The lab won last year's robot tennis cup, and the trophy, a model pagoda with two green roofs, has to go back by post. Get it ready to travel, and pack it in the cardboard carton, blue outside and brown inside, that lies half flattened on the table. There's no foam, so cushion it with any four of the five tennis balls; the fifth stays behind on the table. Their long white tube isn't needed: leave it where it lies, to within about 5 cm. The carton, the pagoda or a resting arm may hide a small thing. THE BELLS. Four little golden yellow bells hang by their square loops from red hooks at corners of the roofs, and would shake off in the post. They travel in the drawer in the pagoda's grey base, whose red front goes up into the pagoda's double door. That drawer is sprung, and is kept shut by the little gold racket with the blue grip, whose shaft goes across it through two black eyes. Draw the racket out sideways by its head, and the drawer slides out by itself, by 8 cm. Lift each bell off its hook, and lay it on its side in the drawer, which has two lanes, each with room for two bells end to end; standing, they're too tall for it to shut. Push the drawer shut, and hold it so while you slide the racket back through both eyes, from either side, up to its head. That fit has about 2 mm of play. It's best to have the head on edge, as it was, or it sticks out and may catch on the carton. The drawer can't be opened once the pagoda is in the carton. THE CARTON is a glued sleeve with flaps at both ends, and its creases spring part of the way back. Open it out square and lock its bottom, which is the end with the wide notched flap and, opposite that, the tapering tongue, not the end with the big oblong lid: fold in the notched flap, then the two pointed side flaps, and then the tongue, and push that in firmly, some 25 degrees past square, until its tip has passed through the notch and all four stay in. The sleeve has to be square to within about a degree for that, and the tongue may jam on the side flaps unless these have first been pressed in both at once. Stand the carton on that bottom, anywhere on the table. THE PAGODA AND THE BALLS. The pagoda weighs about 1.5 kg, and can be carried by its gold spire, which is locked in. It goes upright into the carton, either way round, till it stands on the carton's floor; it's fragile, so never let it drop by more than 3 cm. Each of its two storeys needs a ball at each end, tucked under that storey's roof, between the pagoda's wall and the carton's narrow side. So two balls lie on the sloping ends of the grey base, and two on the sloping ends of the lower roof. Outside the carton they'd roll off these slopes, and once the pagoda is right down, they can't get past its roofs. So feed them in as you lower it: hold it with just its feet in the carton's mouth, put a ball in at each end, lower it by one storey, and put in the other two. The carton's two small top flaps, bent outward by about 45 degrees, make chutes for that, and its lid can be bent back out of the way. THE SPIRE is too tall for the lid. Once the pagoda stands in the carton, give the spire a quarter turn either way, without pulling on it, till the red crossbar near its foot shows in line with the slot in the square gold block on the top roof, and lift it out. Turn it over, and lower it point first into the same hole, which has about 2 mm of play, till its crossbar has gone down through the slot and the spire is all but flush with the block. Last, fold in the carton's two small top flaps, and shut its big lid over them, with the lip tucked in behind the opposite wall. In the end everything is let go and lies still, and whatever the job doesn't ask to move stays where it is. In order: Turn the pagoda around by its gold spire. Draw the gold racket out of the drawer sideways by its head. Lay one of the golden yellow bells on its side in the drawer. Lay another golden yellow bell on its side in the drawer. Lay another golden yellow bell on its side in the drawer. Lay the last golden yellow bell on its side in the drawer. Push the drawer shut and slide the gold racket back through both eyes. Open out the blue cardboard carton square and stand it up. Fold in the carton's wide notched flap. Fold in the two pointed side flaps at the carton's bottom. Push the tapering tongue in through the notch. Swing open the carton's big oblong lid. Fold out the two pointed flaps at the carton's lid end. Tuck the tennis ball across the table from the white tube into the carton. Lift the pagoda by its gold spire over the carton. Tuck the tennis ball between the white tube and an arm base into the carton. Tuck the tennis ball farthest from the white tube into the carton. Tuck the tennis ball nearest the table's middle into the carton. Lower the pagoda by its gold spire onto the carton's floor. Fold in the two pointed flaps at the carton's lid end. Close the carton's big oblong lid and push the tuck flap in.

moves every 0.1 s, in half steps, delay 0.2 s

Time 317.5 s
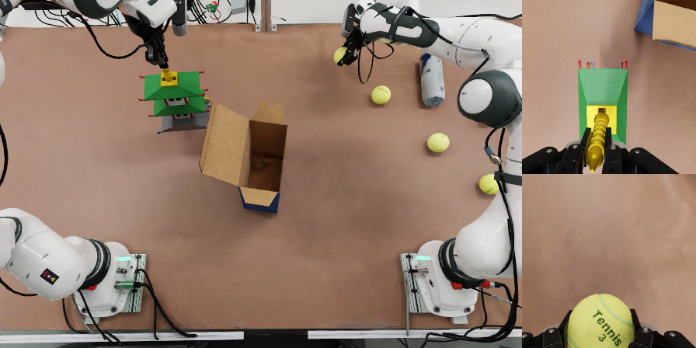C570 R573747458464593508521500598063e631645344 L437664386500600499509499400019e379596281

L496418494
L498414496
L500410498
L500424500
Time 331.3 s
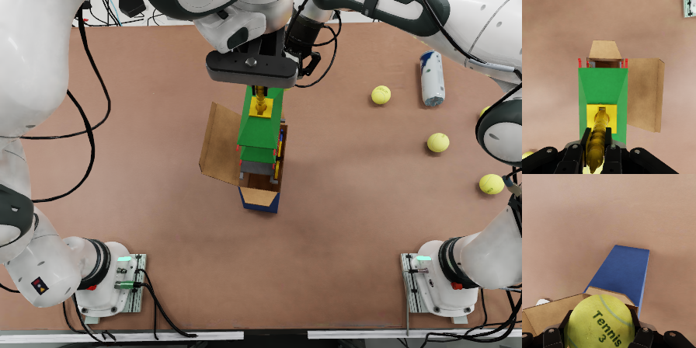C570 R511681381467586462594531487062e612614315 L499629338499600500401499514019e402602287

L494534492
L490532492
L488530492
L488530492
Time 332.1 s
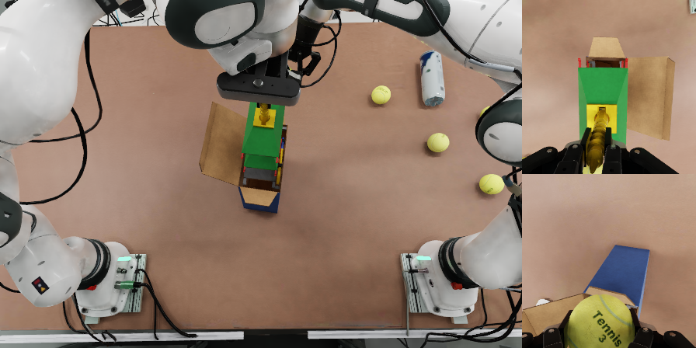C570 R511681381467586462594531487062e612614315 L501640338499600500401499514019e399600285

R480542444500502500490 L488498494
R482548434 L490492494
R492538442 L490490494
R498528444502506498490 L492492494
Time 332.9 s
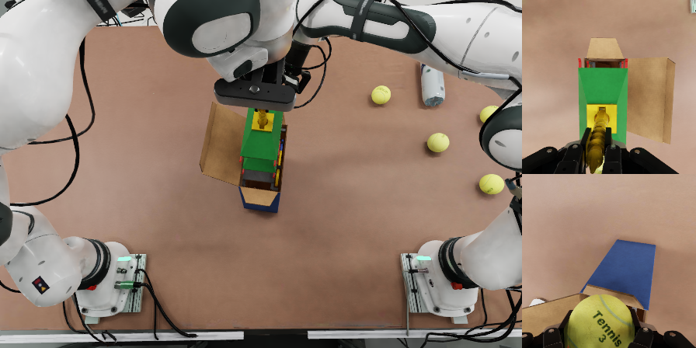C570 R506690372468586462595531489062e611612312 L500642337499600500401499515019e397599283

R502510466498508502490
R500508468498508502490
R500508468498508502490
R500508466496508502490
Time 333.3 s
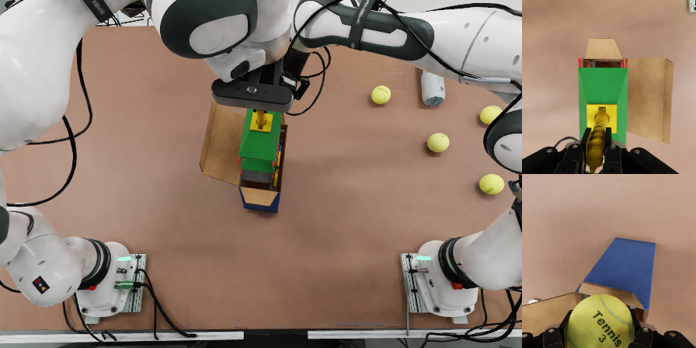C570 R505692369468587462595530489062e611611311 L499642337499600500401499516019e397599283

R500504470496508502490
R502500474496508502490
R504496478498508502490
R504494480498508502490
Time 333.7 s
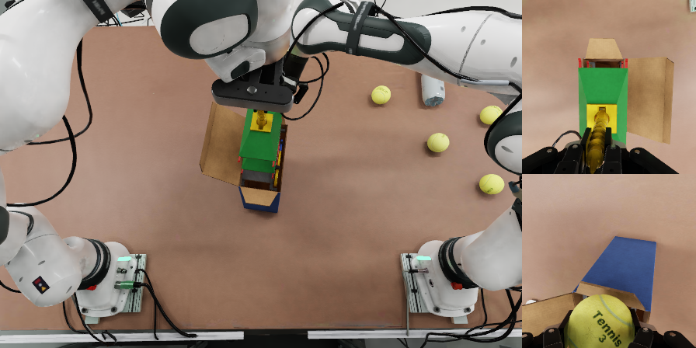C570 R505694367469587462595530489062e611611310 L499642337499600500401499516019e397599283

R504494480498508502490
R504494480496508502526
R506496482496508502526
R510500486498506500526
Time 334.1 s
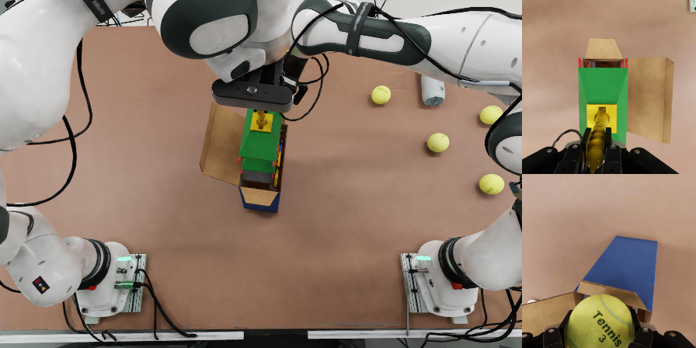C570 R504694366468587462595530489062e611610310 L499642337499600500401499516019e397599283

R510504492500504498522
R506506496500502498510
R500504500
R496504502
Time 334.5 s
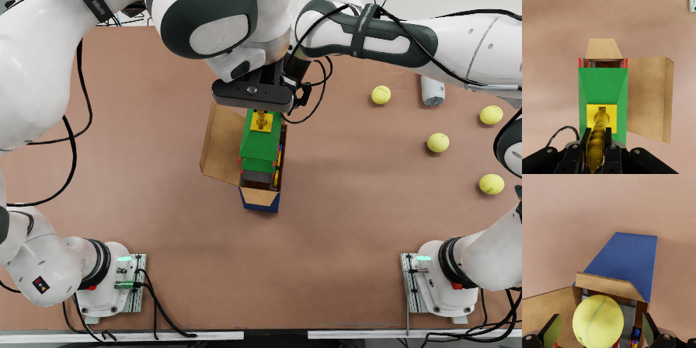C570 R505693364466586463594531486089e612608307 L499642337499600500401499516019e397599283

R494502504
R494502504
R494502504
R494502504
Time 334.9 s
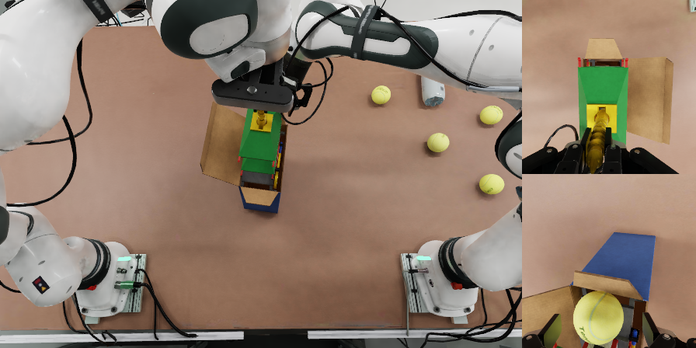C570 R506694364466587463594530485088e612608306 L499642337500600500401500516019e397599283

R494502504
R494502504
R494502504
R494500504
R496498504
R496496504
R498496502
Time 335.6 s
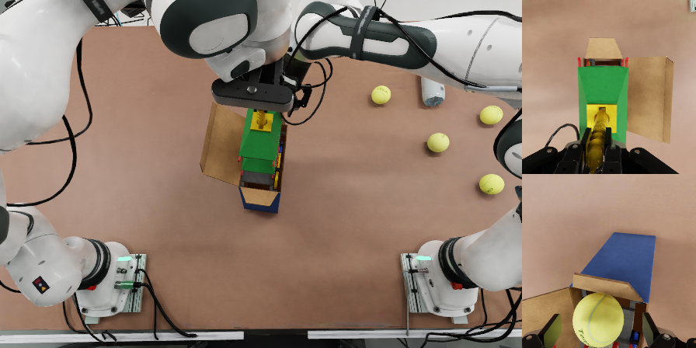C570 R505694364466587463594530485088e612608307 L499642337500600500401500516019e397599283

hold
hold
R502500496
R504500496
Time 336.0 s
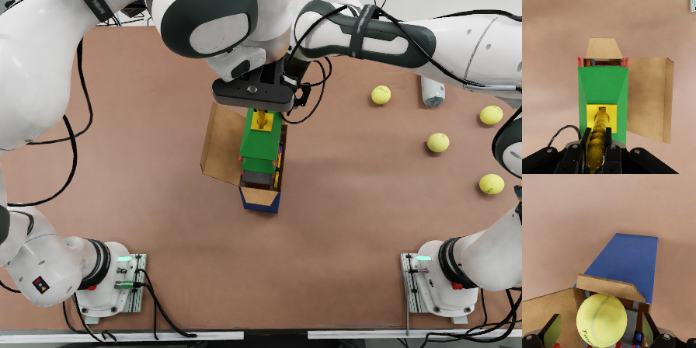C570 R505694365466586463594531485088e612608307 L500642337500600500401500516019e397599283

R504500496
R504500498
R504500498
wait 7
R514470524
R528442546
R542420566
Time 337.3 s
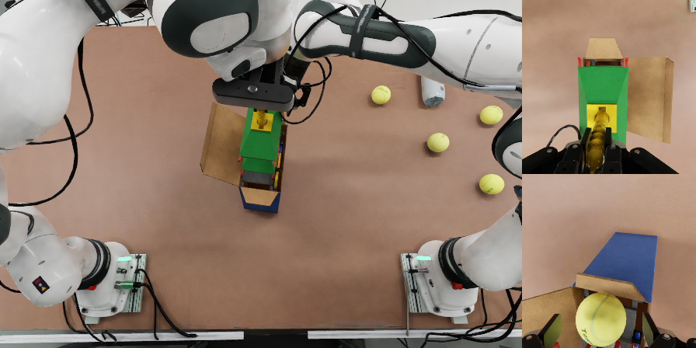C570 R505694364466586462594530486088e612608307 L499642337500600500401500516019e397599283

R552414578502498500500
R568452562510492498500
R578494542516486494500
R582526522518482494500
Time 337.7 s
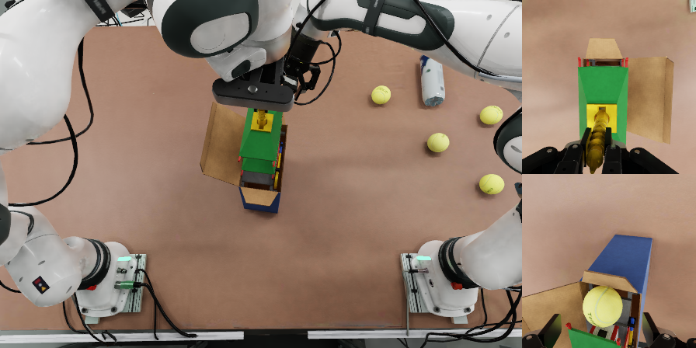C570 R511682372465586462594531485088e614608308 L499642337499600500401500516019e397599283

R590540504520478492500
R600544494520476490500
R610544490522476490500
R588534490520482492500
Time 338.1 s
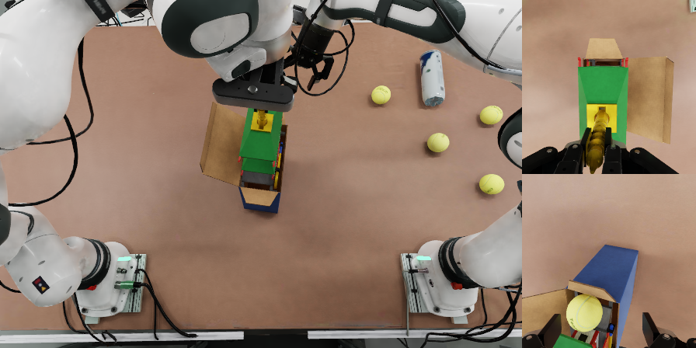C570 R520683377469588464595531494088e616608308 L499642337499600500401500516019e397599283

R590536492520482492500
R594538492522480492500
R604544494522476492500
R588536494518482494500
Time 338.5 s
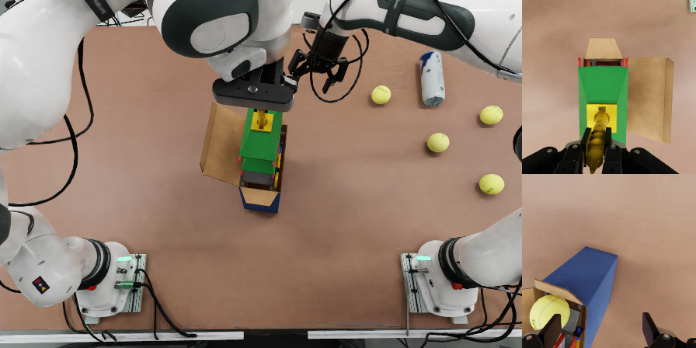C570 R532688377475591467596528505088e619604304 L499642337499600500401500516019e397599283

R590538494518480492500
R594538494518478492500
R604542494520474492500
R586534494516480492500
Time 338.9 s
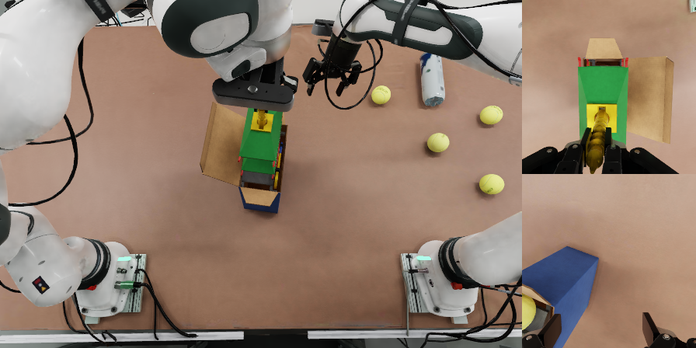C570 R543693376481593470596525515088e622602300 L499642337499600500401500516019e397599283

R590534494516478492500
R594536494516476492500
R602540494516472492500
R586532494514476492500
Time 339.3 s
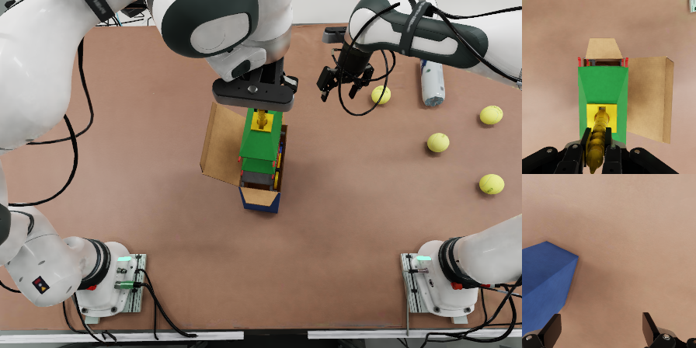C570 R554698376486595472594521526088e624600297 L499642337499600500401500516019e397599283

R588534494514476492500
R592534494512474492500
R602538494512470492500
R586530494512476494500
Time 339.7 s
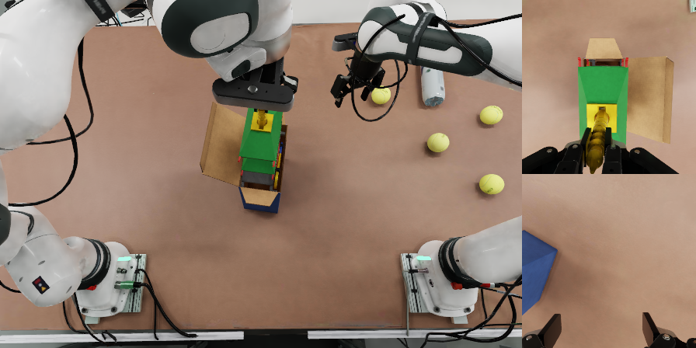C570 R564703376492596474591517537088e626599294 L499642337499600500401500516019e397599283

R588532494510474494500
R592532492510472492500
R600536492510468492500
R582530492510474494500
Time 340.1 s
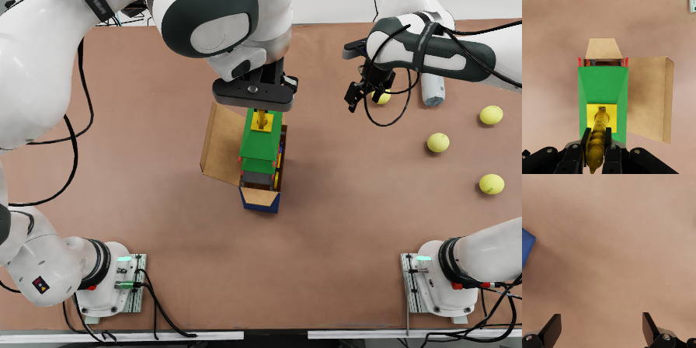C570 R576708376498597475587514547088e627598293 L499642337499600500401500516019e397599283

R586530492508474494500
R590532490508470492500
R600534492506466492500
R582528492506472494500
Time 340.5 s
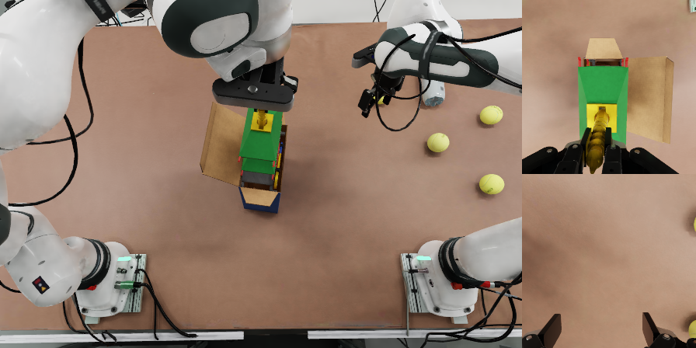C570 R586713376503597476581511557088e628598292 L499642337499600500401500516019e397599283

R584528490504472494500
R590530492504470494500
R598534490504466494500
R580528490504472496500
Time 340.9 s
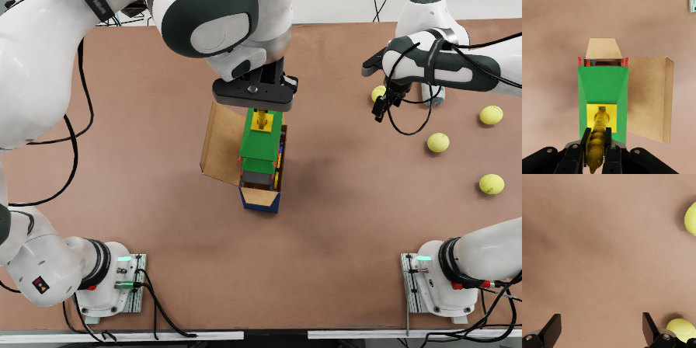C570 R598718376509597476574510567088e629597292 L499642337499600500401500516019e397599283

R582530490502470496500
R586530490502468496500
R596534492500464494500
R578528492502472496500
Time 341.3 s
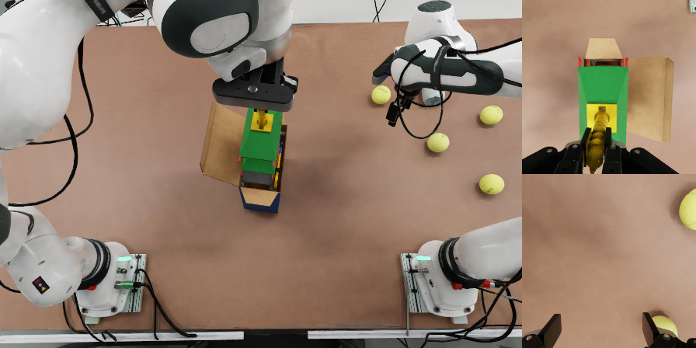C570 R609723376513596476565510576088e631597292 L499642337499600500401500516019e397599283

R580532492500470496500
R582536492498468498500
R592542492496464496500
R576536494498470498500
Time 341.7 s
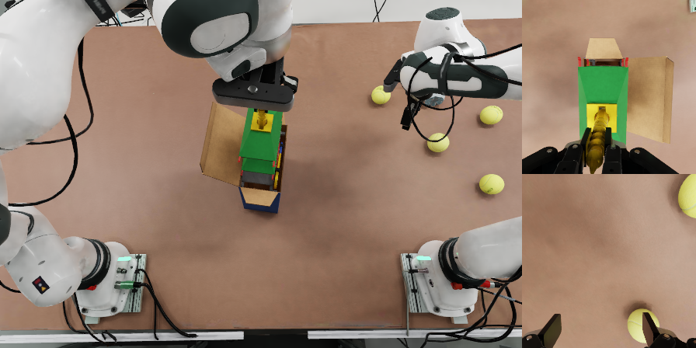C570 R620726375518596477555510583088e632598293 L499642337499600500401500516019e397599283

R578540496496470498500
R580542496494466498500
R584544496492464498500
R570538496494470500500
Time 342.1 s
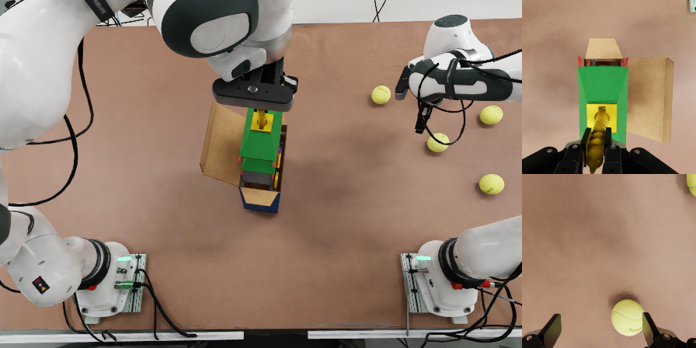C570 R631731375522595476544512589088e634598294 L499642337499600500401500516019e397599283

R564536496496474500500
R556530496496474500500
R550526494496476500500
R544524494498478500500
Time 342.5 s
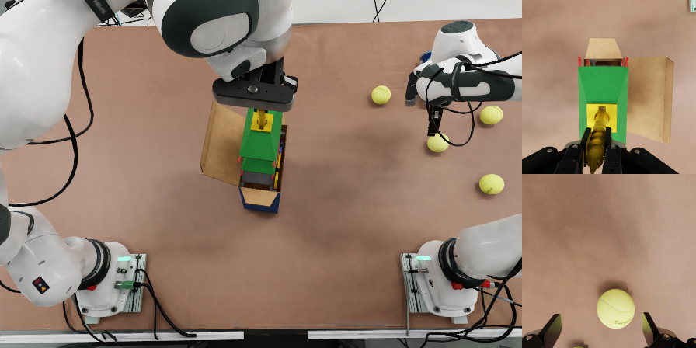C570 R641736375525593475533516593088e635599297 L499642337499600500401500516019e397599283

R538522494498480500500
R532520494500482500500
R530518494500484500500
R528516494500484500500
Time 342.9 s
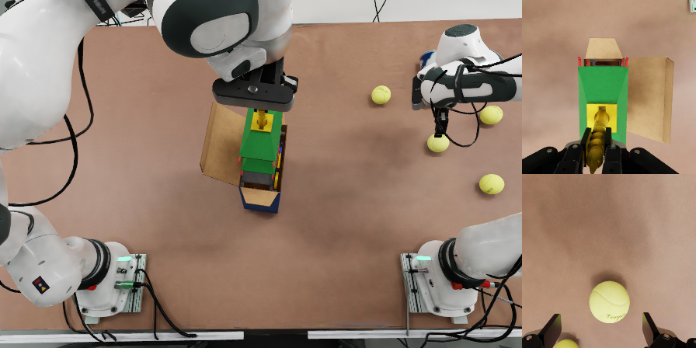C570 R647738375527593474526519595088e636600299 L499642337499600500401500516019e397599283

R528516494500486500500
R528516494500486500500
R522514494500488500500
R516512494500488500500
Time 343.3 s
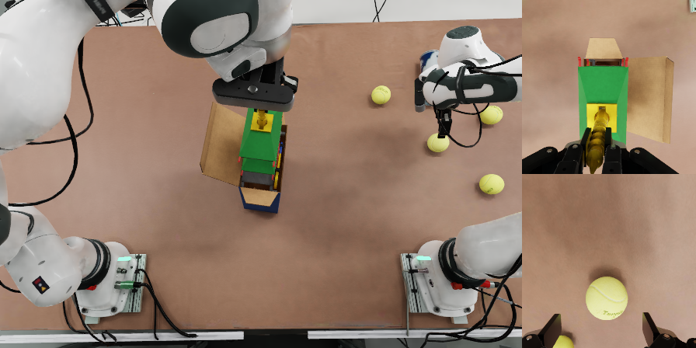C570 R649739375528593474523520595088e637600300 L499642337499600500401500516019e397599283

R512510494502490500500
R510508496502490500500
R510508496502492500500
R510508494502492500500
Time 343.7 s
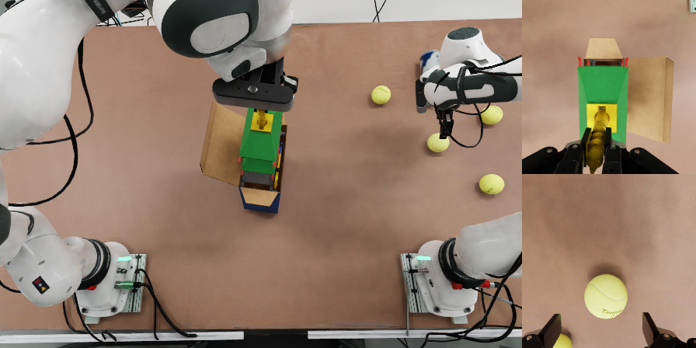C570 R651740375528592474521521596088e637600301 L499642337499600500401500516019e397599283

R508506494502494500500
R506504494
R504500496
R502496498
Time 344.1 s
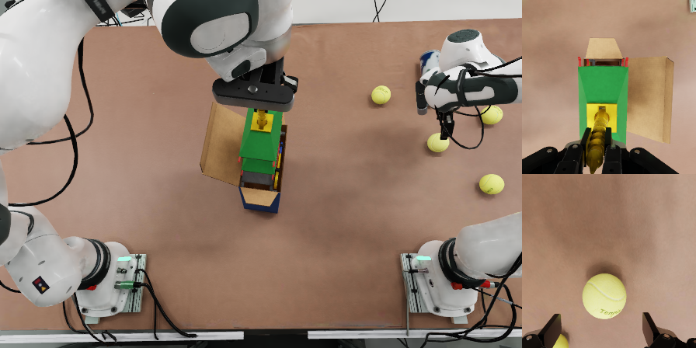C570 R652741375529593475519520596088e637600301 L499642337499600500401500516019e397599283

R500494498
R500494500
R500494500
R500494498
R500494498
R500496498
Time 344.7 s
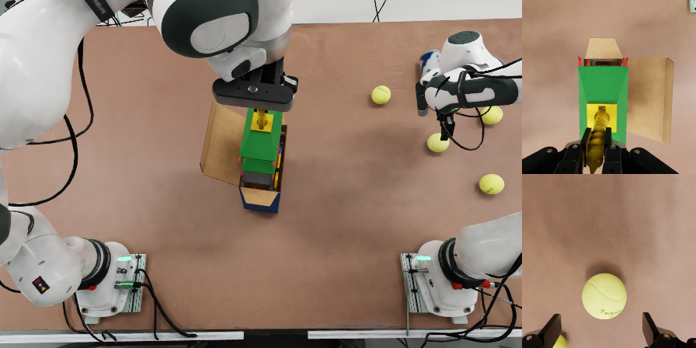C570 R652741375529593476518520596088e637600301 L499642337499600500401500516019e397599283

hold
hold
hold
R502530492
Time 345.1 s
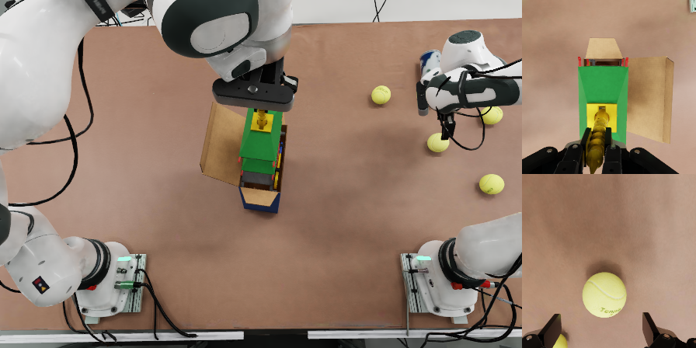C570 R652741374529593476518519596088e637600300 L499642337499600500401500516019e397599283

R506560486
R506558488
R514576488
R520586490
R516572496
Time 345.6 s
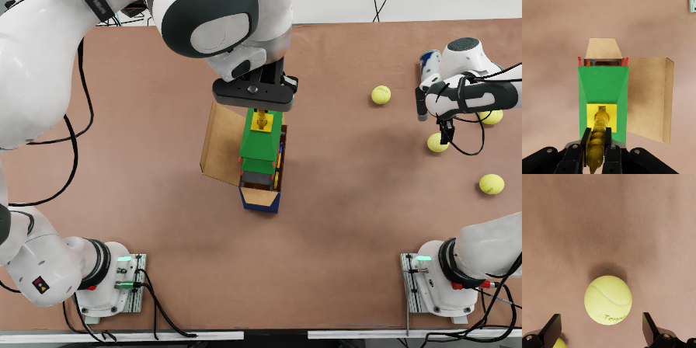C570 R653745372529593476516520597088e637601301 L499642337499600500401500516019e397599283

R514568496
R512560498
R506544502
R504530504
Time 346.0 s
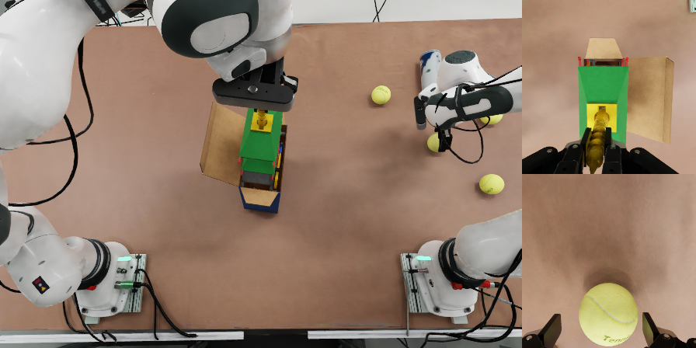C570 R655754370529593476516520597088e638603306 L499642337499600500401500516019e397599283

R502520506
R500514508
R500514508
R500514508
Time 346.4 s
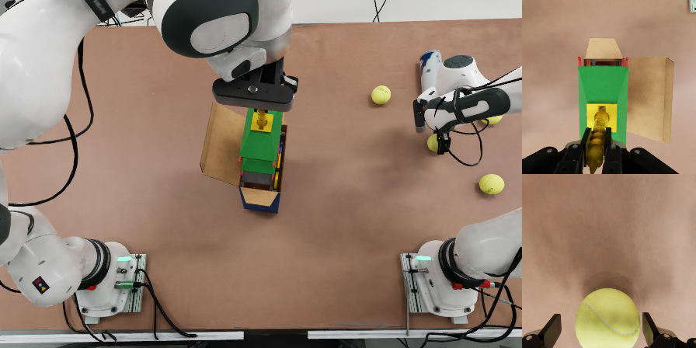C570 R656757369528593476516521597088e639604308 L499642337499600500401500516019e397599283

R500512508500502498460
R500512506500502500460
R500508506500500500460
R502504508500500500460
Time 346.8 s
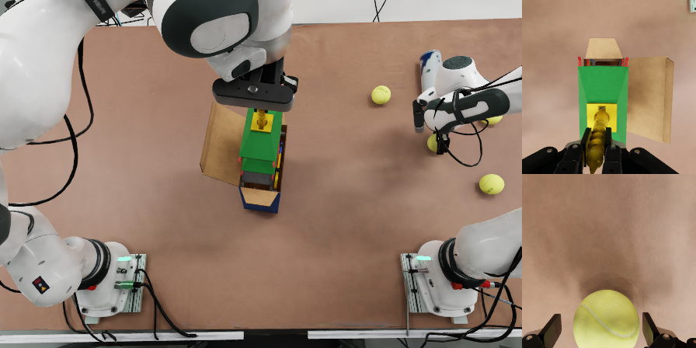C570 R656758369529593476517520597081e639605309 L499642337499600500401500516019e397599283

R502500508500500500460
R502498508500500500460
R502498504500500500460
hold
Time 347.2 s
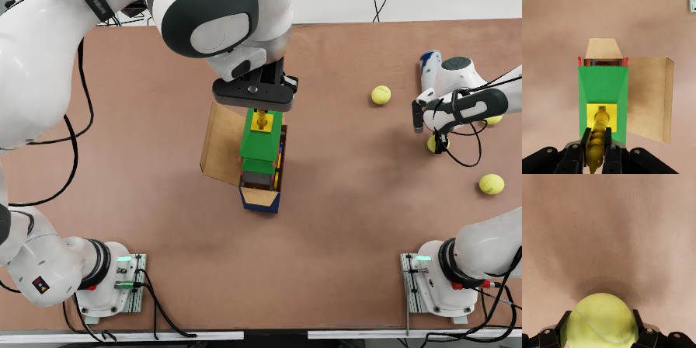C570 R656759370529593476518520596068e639605310 L499642337499600500401500516019e397599283

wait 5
R500472498
R500448498
R500422498
R496404496
